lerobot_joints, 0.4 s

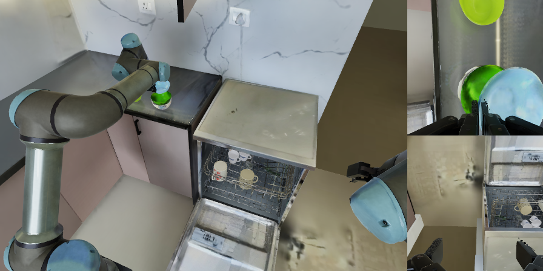R joints 45 -128 110 -96 -71 -40, 374 -367 -275, 50 -3 -87, 1 100 -3, 88. L joints 96 -54 62 -119 -93 98, 806 518 -472, 35 0 -94, 94 -2 35, 5. Camera -83 -106 199, 68 26 -69, 36 -93 0
{"right_j1.pos": 45.0, "right_j2.pos": -127.6, "right_j3.pos": 110.0, "right_j4.pos": -96.4, "right_j5.pos": -71.1, "right_j6.pos": -40.1, "right_grip.pos": 100, "left_j1.pos": 96.2, "left_j2.pos": -53.6, "left_j3.pos": 62.1, "left_j4.pos": -118.9, "left_j5.pos": -92.5, "left_j6.pos": 97.9, "left_grip.pos": 6}

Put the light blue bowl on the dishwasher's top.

{"right_j1.pos": 45.0, "right_j2.pos": -127.6, "right_j3.pos": 110.0, "right_j4.pos": -96.4, "right_j5.pos": -71.1, "right_j6.pos": -40.1, "right_grip.pos": 100, "left_j1.pos": 96.2, "left_j2.pos": -53.8, "left_j3.pos": 62.2, "left_j4.pos": -118.9, "left_j5.pos": -92.5, "left_j6.pos": 97.9, "left_grip.pos": 0}
